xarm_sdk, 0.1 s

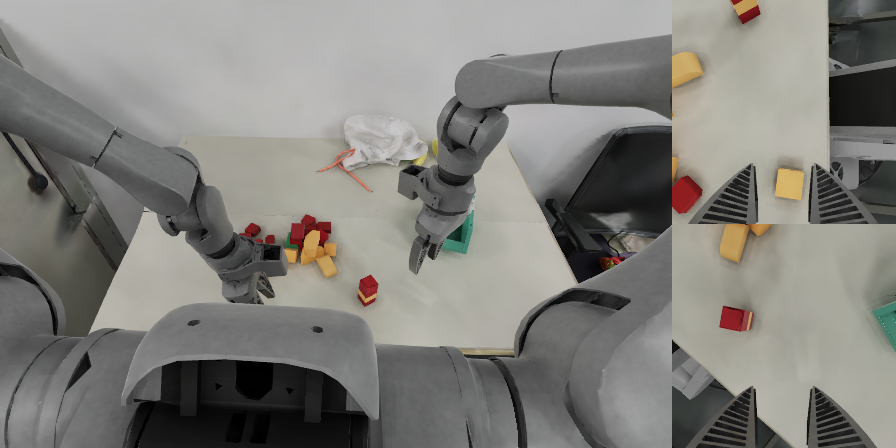R 414 -225 172, 0 0 -100, 70 -72 0, 50. L 344 106 71, 8 -23 -97, -100 -6 -7, 51. Camera -86 -37 821, 67 0 -74, 4 -100 3
right.set_servo_cartesian([414.0, -224.6, 172.1, -179.9, -0.3, 44.3])
right.set_gripper_position(355)
left.set_servo_cartesian([344.5, 106.0, 70.7, -175.9, -13.2, -87.6])
left.set_gripper_position(364)

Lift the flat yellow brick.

right.set_servo_cartesian([412.5, -224.4, 172.7, -179.8, -0.1, 44.3])
right.set_gripper_position(368)
left.set_servo_cartesian([343.1, 108.7, 69.9, -176.7, -11.2, -88.4])
left.set_gripper_position(371)
